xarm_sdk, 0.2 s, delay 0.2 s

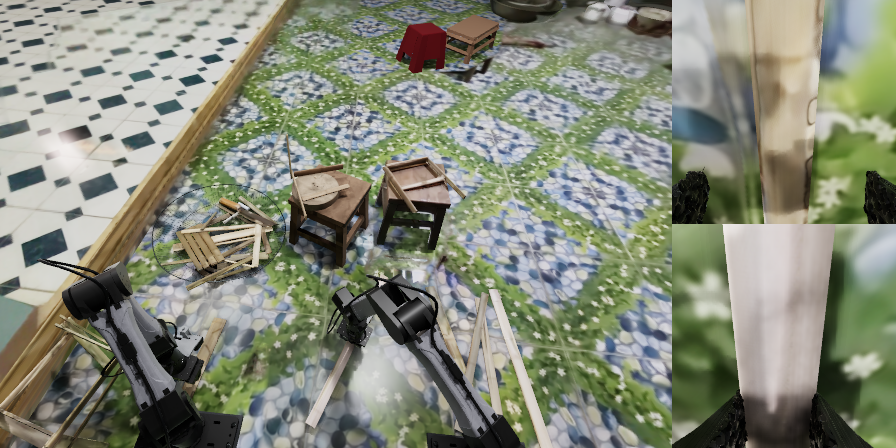R 331 -47 -250, 2 1 -100, -40 -92 -1, 31. L 170 459 -219, 0 1 -100, -13 -99 -1, 77. Camera -87 15 843, 65 2 -76, 8 -100 3
right.set_servo_cartesian([330.5, -46.5, -250.4, -179.3, -0.8, -23.4])
right.set_gripper_position(282)
left.set_servo_cartesian([169.6, 459.4, -218.8, -179.7, -0.1, -7.3])
left.set_gripper_position(692)

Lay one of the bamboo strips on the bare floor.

right.set_servo_cartesian([326.0, -43.3, -274.3, -179.7, -0.1, -23.7])
right.set_gripper_position(163)
left.set_servo_cartesian([169.7, 459.3, -218.7, -179.7, -0.2, -7.3])
left.set_gripper_position(684)
